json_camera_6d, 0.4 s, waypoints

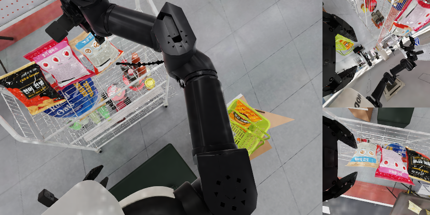R -286 -295 849, -21 3 98, -71 -70 -13, 91. L -200 226 792, 64 -76 13, 42 20 -88, 94. Camera 936, 0 -22 -97
{"right": {"position": [-0.286, -0.295, 0.849], "rotation": [-0.676, 0.717, -0.168, -0.707, -0.696, -0.126], "gripper": 0.091}, "left": {"position": [-0.200, 0.226, 0.792], "rotation": [-0.643, -0.621, -0.447, 0.423, 0.199, -0.884], "gripper": 0.094}}

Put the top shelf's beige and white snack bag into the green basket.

{"right": {"position": [-0.288, -0.294, 0.859], "rotation": [-0.680, 0.715, -0.165, -0.704, -0.699, -0.127], "gripper": 0.092}, "left": {"position": [-0.200, 0.226, 0.792], "rotation": [-0.643, -0.621, -0.447, 0.423, 0.199, -0.884], "gripper": 0.094}}
